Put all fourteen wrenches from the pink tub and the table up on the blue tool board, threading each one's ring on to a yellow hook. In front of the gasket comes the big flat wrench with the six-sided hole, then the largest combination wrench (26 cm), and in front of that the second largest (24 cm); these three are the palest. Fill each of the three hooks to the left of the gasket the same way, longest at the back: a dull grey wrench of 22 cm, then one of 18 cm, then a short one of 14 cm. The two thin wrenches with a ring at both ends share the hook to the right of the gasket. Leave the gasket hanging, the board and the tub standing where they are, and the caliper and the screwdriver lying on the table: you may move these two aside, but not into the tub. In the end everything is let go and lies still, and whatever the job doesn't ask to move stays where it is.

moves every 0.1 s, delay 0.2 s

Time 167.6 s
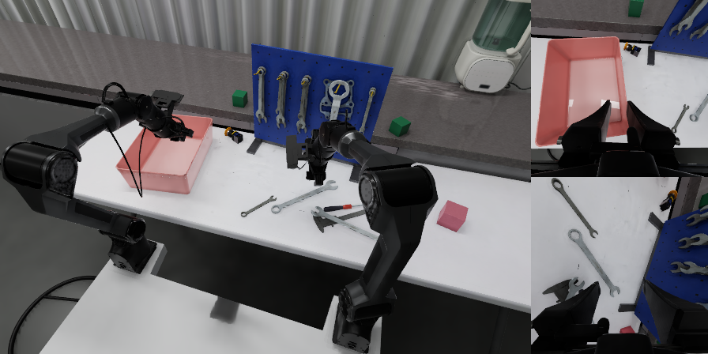C546 R528661416488591540484458589069 L433644433518581556596499471026

R488536477474478486500
R495525478481488492500
R500517478485494495500
R504512478487498496500
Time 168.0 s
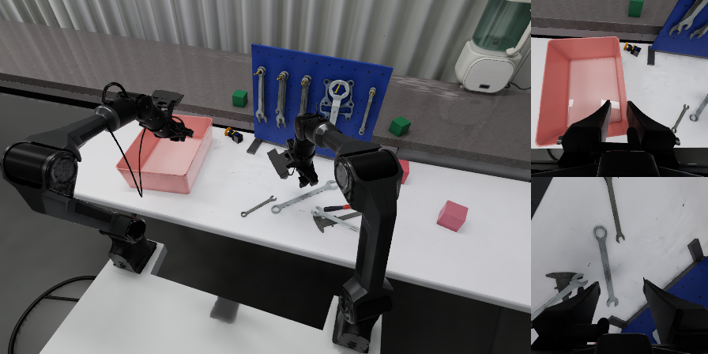C546 R522670415495598521453479586069 L433644433518581556596499471026

R504510478487500497500
R505511477487500497500
R505511477487500498500
R504510479489500498500
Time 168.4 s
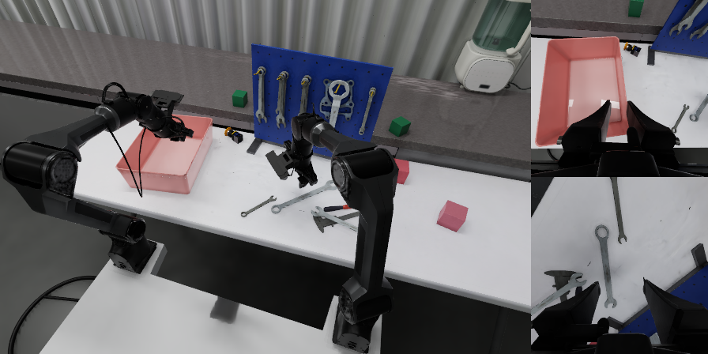C546 R522670416496598520452481585069 L433644433518581556596499471026

R502507483491500499500
R501505487494501499500
R501504491496501499500
R501502494
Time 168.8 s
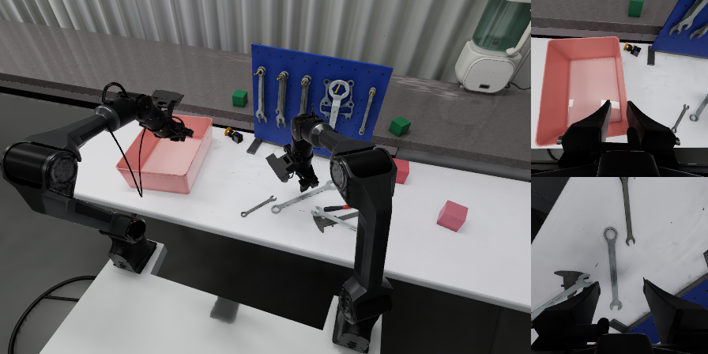C546 R523672412498599512451488586069 L433644433518581556596499471026

R501502497
hold
hold
hold
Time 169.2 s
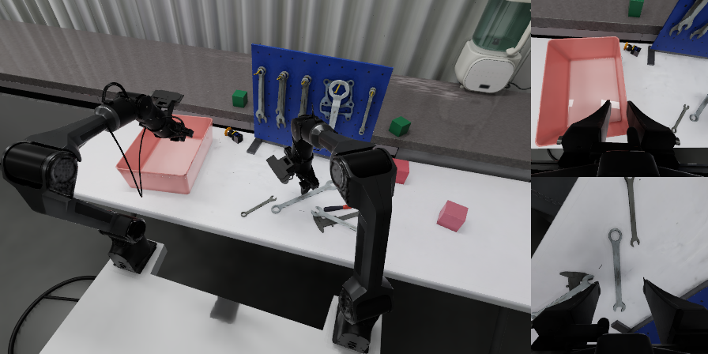C546 R523673411498599511451490587069 L433644433518581556596499471026

R500512499497500501481
R500524499493499501481
R500535501492499501480
R501540505493498501489
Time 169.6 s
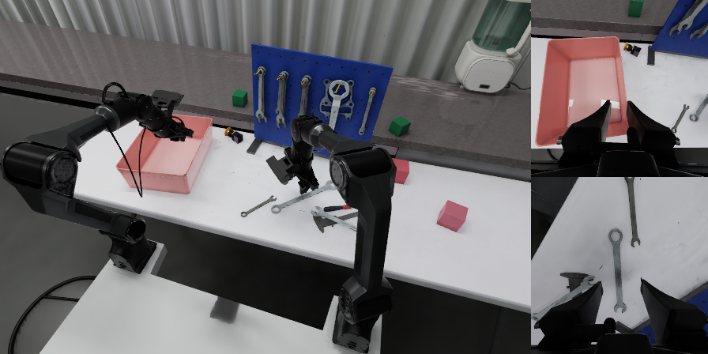C546 R523676410498600507452493587051 L433644433518581556596499471026

R502534507497499501495
R502526508
R502518505500499501500
R503515501499499500500
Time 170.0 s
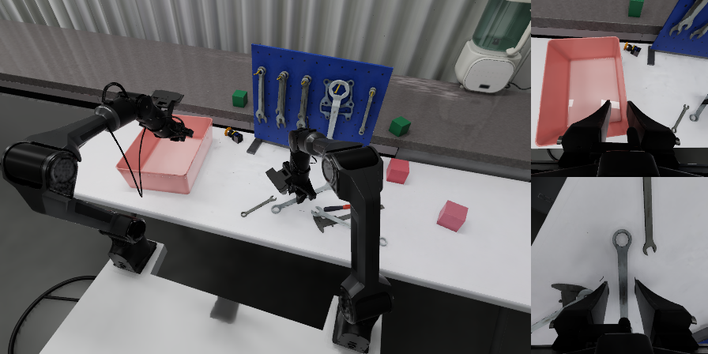C546 R523688410498600500451499587041 L433644433518581556596499471026

R503510500
R503504501
R503501502
R503499502
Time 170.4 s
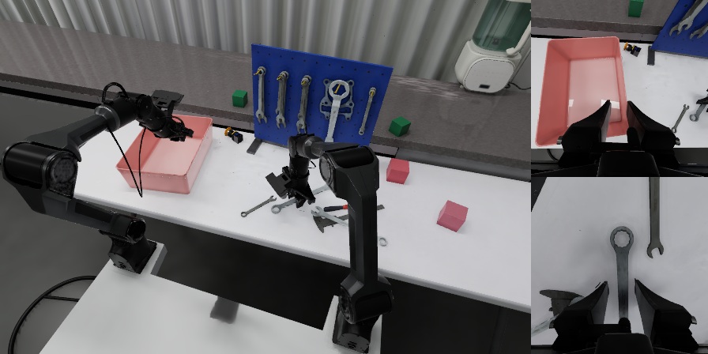C546 R523692409498600498450501587041 L433644433518581556596499471026

R502499502
R503499502
R502499502
hold
hold
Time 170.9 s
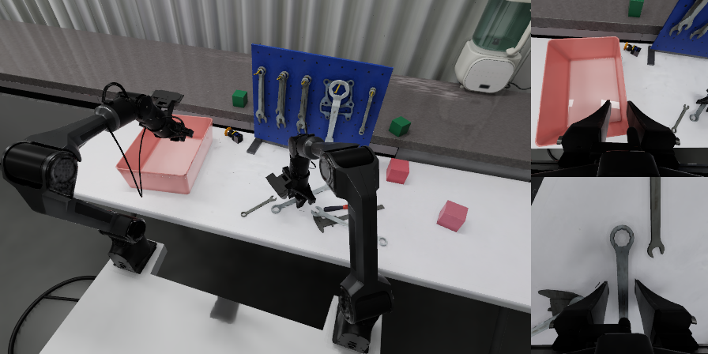C546 R523693410498600498450501587041 L433644433518581556596499471026

hold
hold
R500499500500501500460
R500499500500501500460
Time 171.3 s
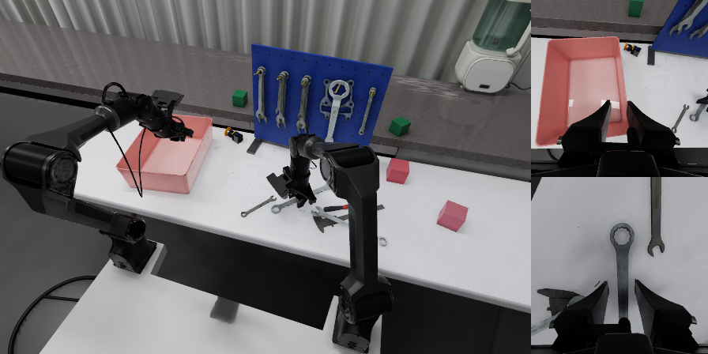C546 R523693410498600498450501587041 L433644433518581556596499471026

R500499500500500500475
R500499500500500500484
R500499500500500500484
R500499500500500500484
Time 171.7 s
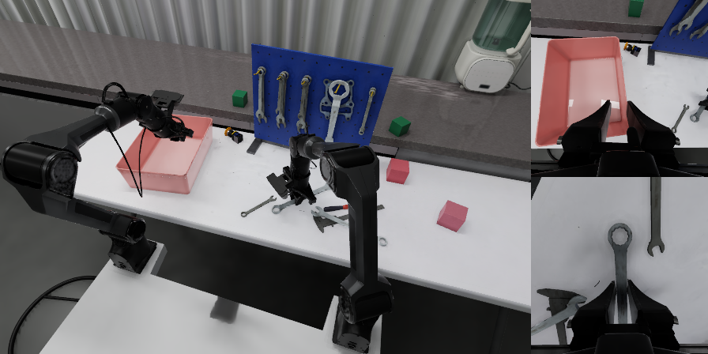C546 R523693410498600498450500587018 L433644433518581556596499471026

R500493498499501500490
R500486495
R496472499503506504490
R492458505509511508490
R494450507517522515490
R497447507523530520490
R500447509528538524490
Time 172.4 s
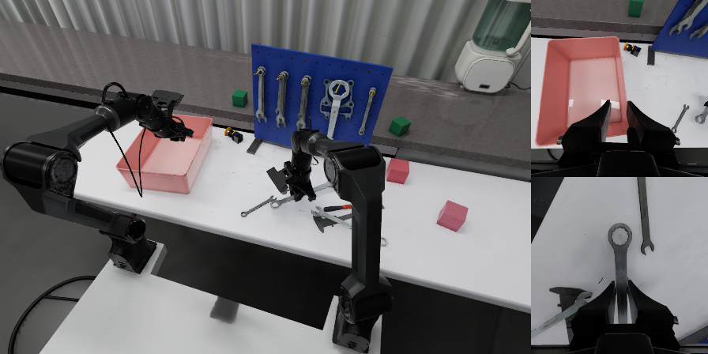C546 R522683409492600504459493591018 L433644433518581556596499471026

R501446513531542527490
R502444516533544529490
R504442518534544531490
R508440521534544533490
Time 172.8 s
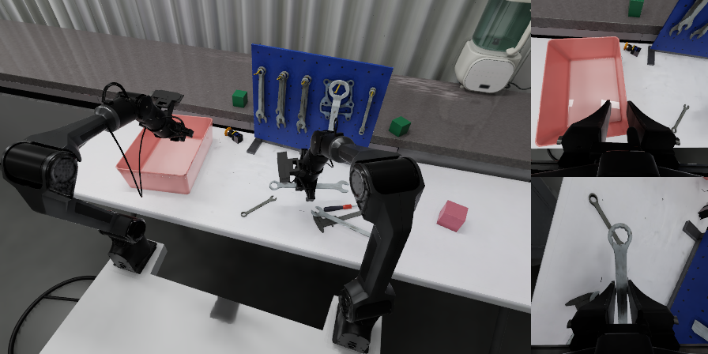C546 R523668407477590537505463593018 L433644433518581556596499471026

R513438524535544534490
R518438528535544535490
R522437530535544536490
R526438533536543537490
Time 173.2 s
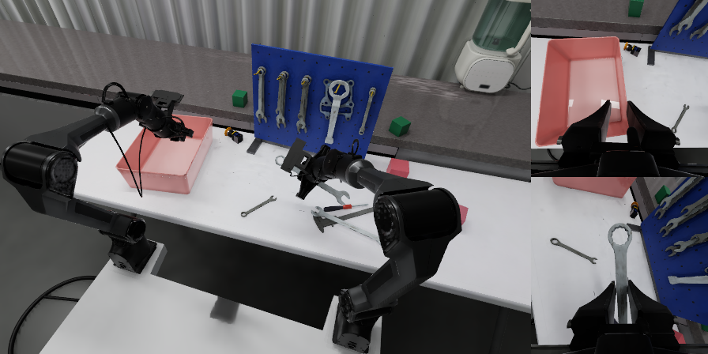C546 R527654409476565572558450564018 L433644433518581556596499471026

R532438536536544537490
R536439540538544535490
R538441542539545533490
R532450543536538526490
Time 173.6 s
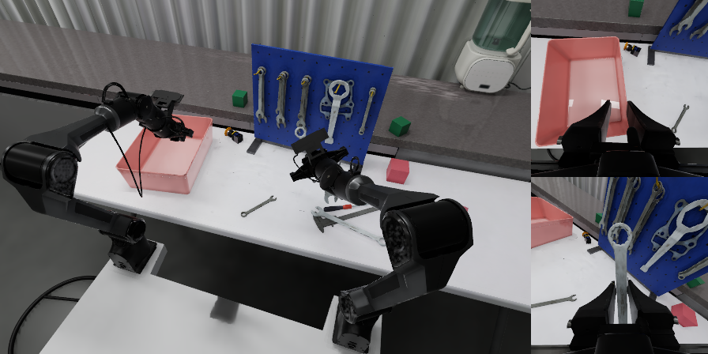C546 R534642416496536593594470516018 L433644433518581556596499471026

R523452543534531520490
R519457540527521510490
R519461536521514503490
R513465524516508498490
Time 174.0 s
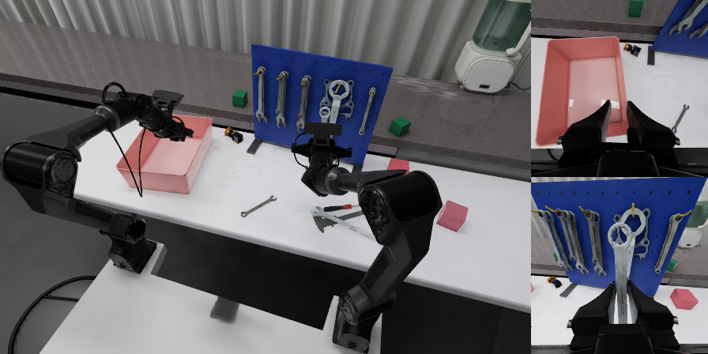C546 R542637429524518595597498476018 L433644433518581556596499471026

R510466515514505496490
R506467508514504495490
R505466506514503495490
R505466506514503495490
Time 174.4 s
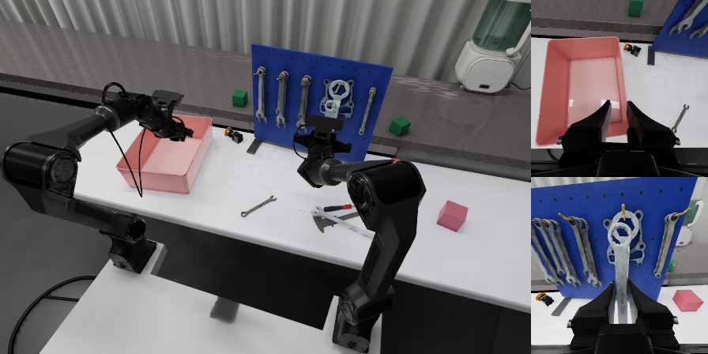C546 R543637433528516595596500472018 L433644433518581556596499471026

R504465506514503495490
R504469505512503495490
R505476502510503496490
R505485500506503498490
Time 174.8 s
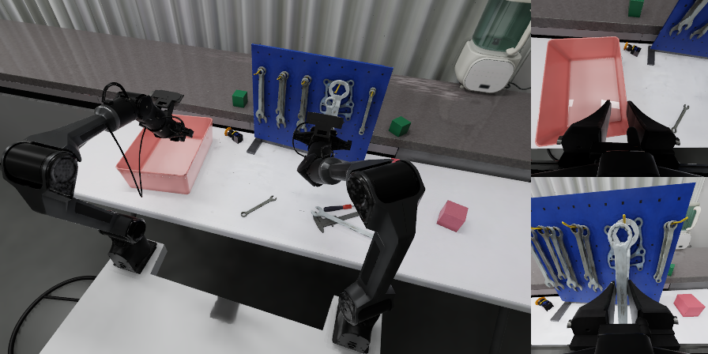C546 R543632435528510595596500472018 L433644433518581556596499471026

R504492499504502499490
R502496500
R501498500
hold
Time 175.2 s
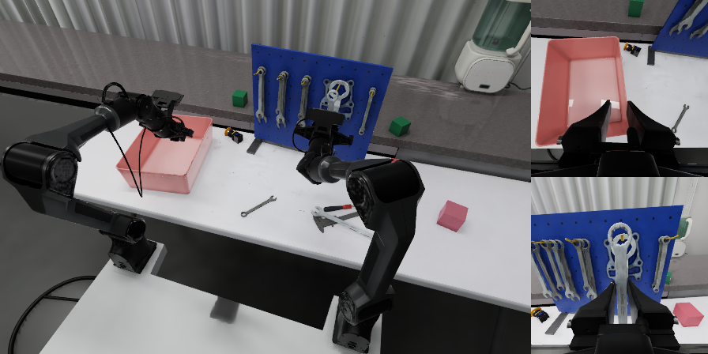C546 R545628435531504595595500469018 L433644433518581556596499471026

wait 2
R502501505
R504502510500502500490
R506502515
R506502516501503500490
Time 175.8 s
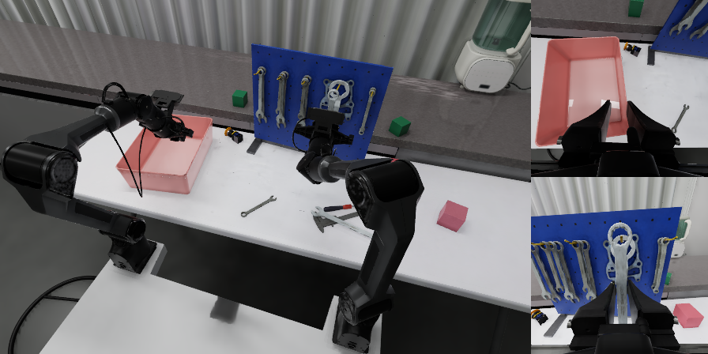C546 R545628436531503595595500469018 L433644433518581556596499471026

R508503515500503500490
R507504514500503500490
R509503518501503501490
R511501523502504501490
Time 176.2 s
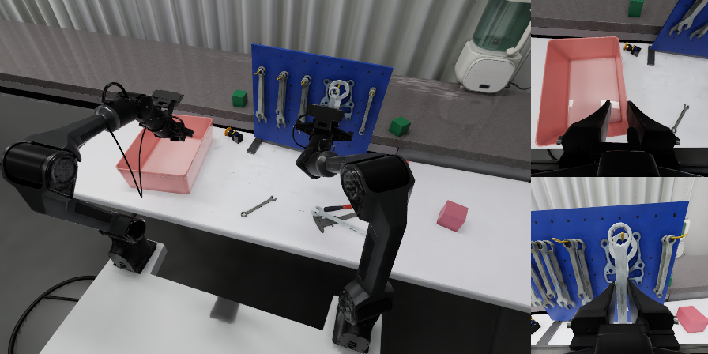C546 R547630442534503594594500466018 L433644433518581556596499471026

R512502522502504501490
R511504519501504501490
R507502511
R504498504
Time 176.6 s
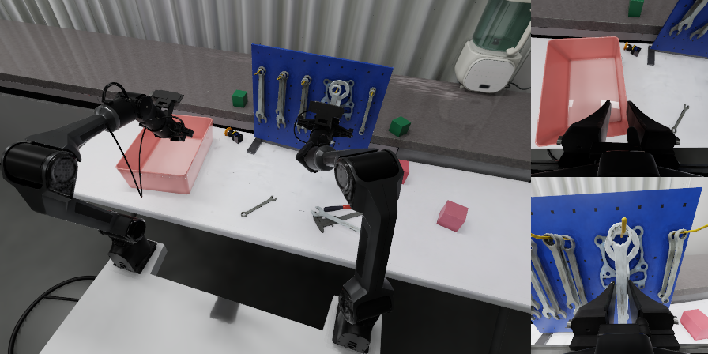C546 R550632449538502593593500462018 L433644433518581556596499471026

R502497500
R502497498
R502497498
R502497498
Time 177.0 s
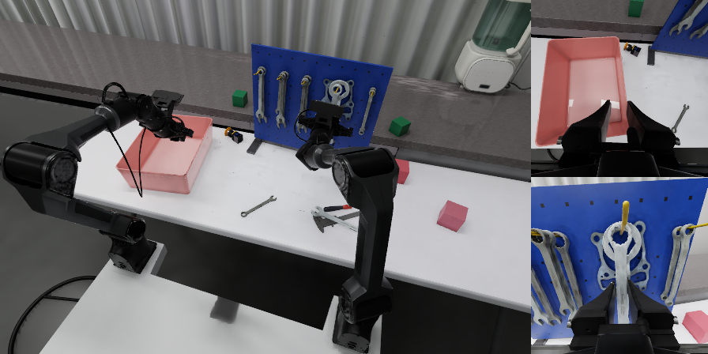C546 R550633451539502592592501461018 L433644433518581556596499471026

R502497498
R501497498
R501497499
R501497499
R500497499
R499498500
hold
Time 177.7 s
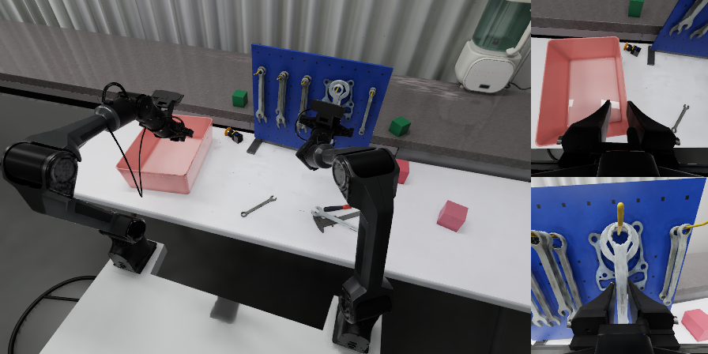C546 R551632450540502592592502460018 L433644433518581556596499471026

hold
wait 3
R499500500500499499516
R499500500500499499516
R500500500500500499513
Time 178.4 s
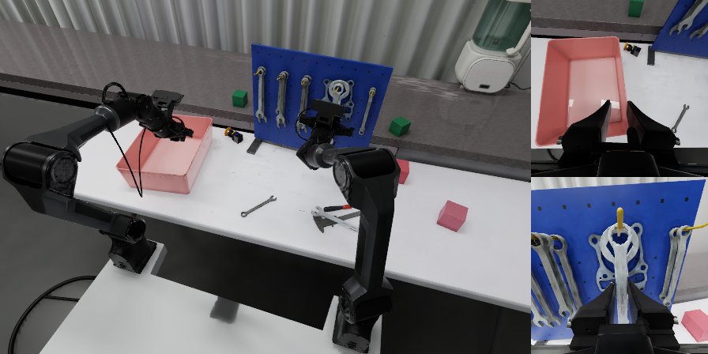C546 R551632450539502592592502461020 L433644433518581556596499471026

R501505500
R501507500
R501507500
R493510488498499502500
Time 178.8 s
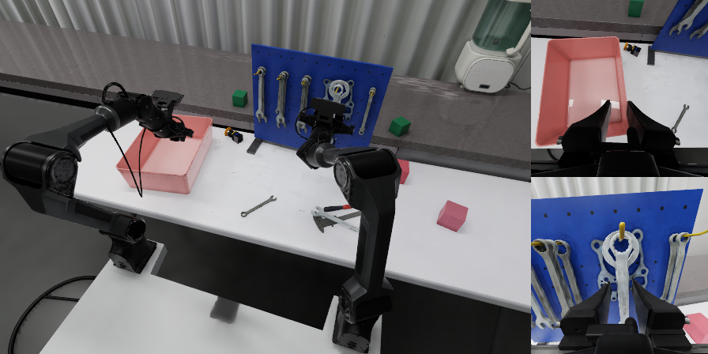C546 R551630450539500592592502461032 L433644433518581556596499471026

R485512475496497503500
R481514458495491514505
R480511447496485524505
R489518443493484539509
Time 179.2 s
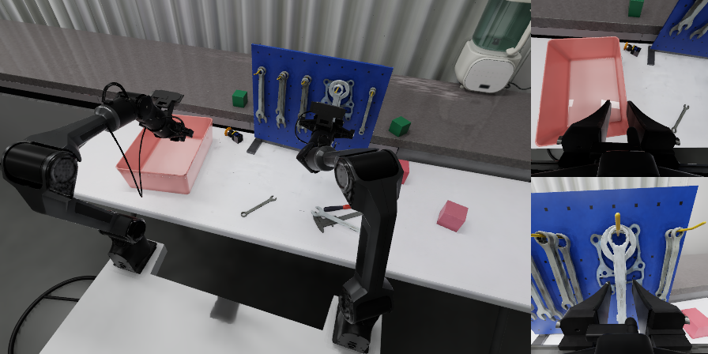C546 R549632444536504593593502463035 L433644433518581556596499471026

R497526444488484547507
R508534444483491553512
R514540444478497555509
R518543445475506554512
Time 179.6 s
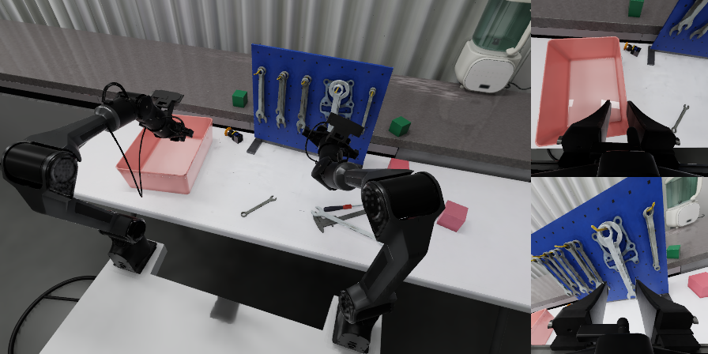C546 R548635425515523596586544476047 L433644433518581556596499471026

R520545445471512552508
R516543455472514543511
R512538465476515533508
R514542463472520533500
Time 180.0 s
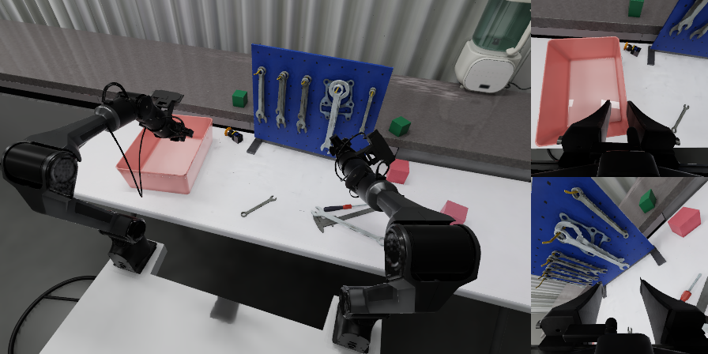C546 R555643407504549587550574455062 L433644433518581556596499471026

R520547459466527533500
R523550455460533535500
R520548457458537531500
R518550458455538528500
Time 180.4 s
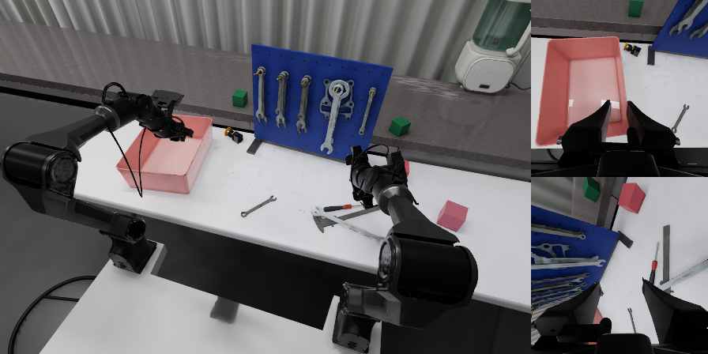C546 R561652395504573568511567427066 L433644433518581556596499471026

R513551461453537522500
R508550462452534518500
R501544469459527513500
R496537475466520510500
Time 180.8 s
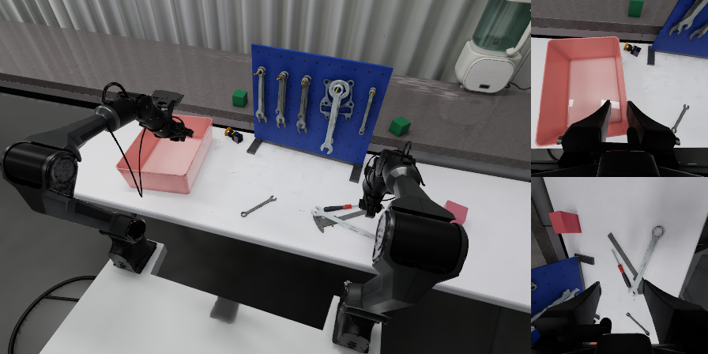C546 R569663386506595531467531411066 L433644433518581556596499471026

R492527479476512508500
R489520481482506507500
R488516481486503507500
R487515481487501506500
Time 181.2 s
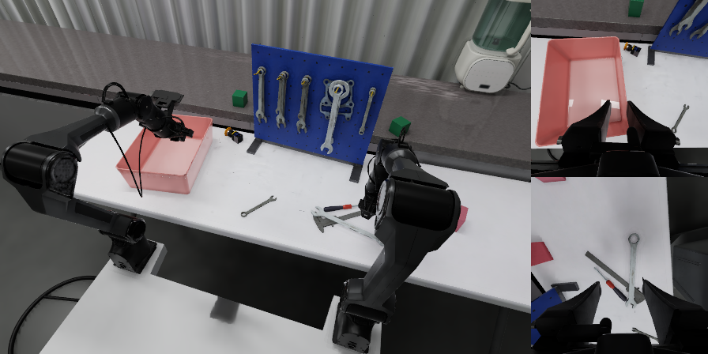C546 R571668384506599512451514414066 L433644433518581556596499471026

R487515481487501506500
R487515481487501506500
R489512482489501506500
R491507486492501505500
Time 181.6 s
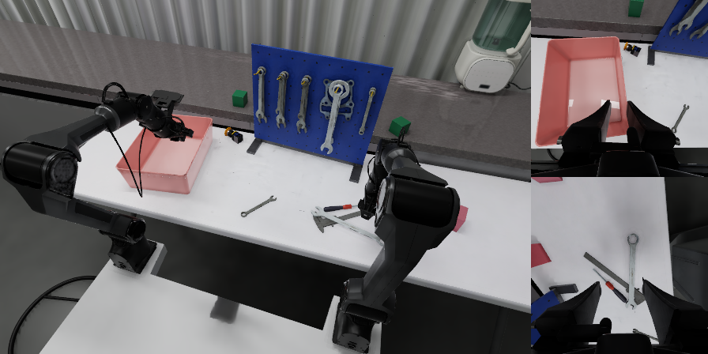C546 R571670383505600509450510414066 L433644433518581556596499471026

R494504491495501503500
R496503494497500502500
R498502496
R499501497
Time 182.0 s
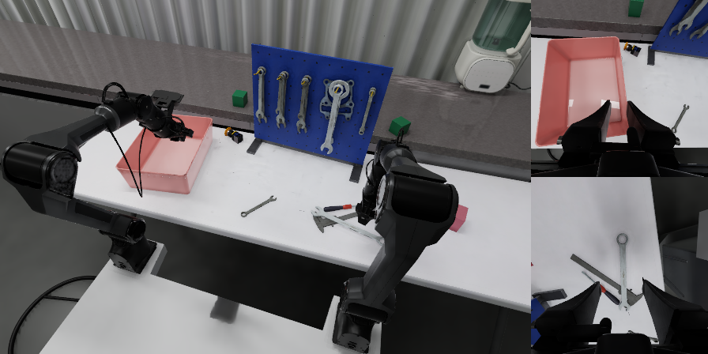C546 R569671380501600503449503414066 L433644433518581556596499471026

R499501498
hold
hold
hold
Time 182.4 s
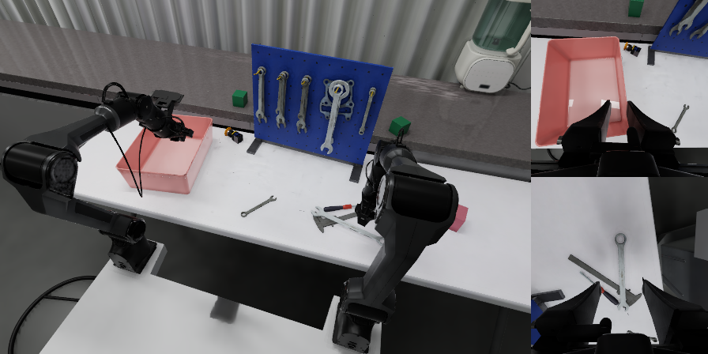C546 R568672380500600502449502414066 L433644433518581556596499471026

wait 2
R501513502501500499484
R502526503502500498484
R502537504503500498481
R503541507504500498488
R504536507504500498494
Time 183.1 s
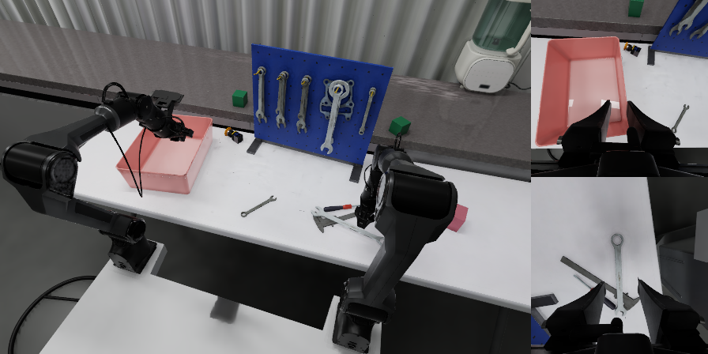C546 R568678379500600501450501414046 L433644433518581556596499471026

R504529507503501498500
R504521504502501498500
R503517501500501499500
R502510500
